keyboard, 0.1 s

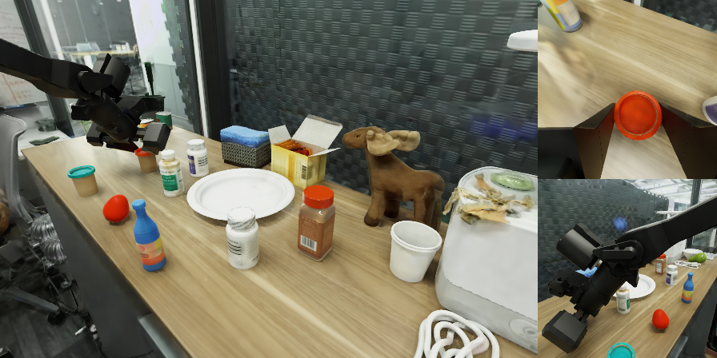R -308 255 675, 14 76 63, 98 0 -22, 46. Camera 308, 0 45 90, 100 1 0

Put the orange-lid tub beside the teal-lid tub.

> x8
